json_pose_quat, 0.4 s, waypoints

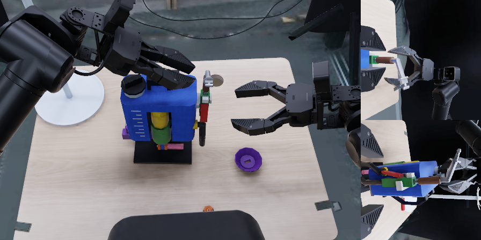R 486 -150 211, 22 92 -33, 97 -24 -2, 81. L 509 -41 312, -6 -87 -49, -100 7 0, 29. Camera 19 0 906, 54 -3 -84, -5 -100 0
{"right": {"position": [0.486, -0.150, 0.211], "rotation": [0.363, -0.648, -0.497, -0.449], "gripper": 0.081}, "left": {"position": [0.509, -0.041, 0.312], "rotation": [0.367, 0.589, -0.631, 0.345], "gripper": 0.029}}

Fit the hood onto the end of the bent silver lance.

{"right": {"position": [0.436, -0.211, 0.102], "rotation": [0.215, -0.798, -0.418, -0.378], "gripper": 0.095}, "left": {"position": [0.507, -0.041, 0.313], "rotation": [0.368, 0.588, -0.632, 0.344], "gripper": 0.030}}
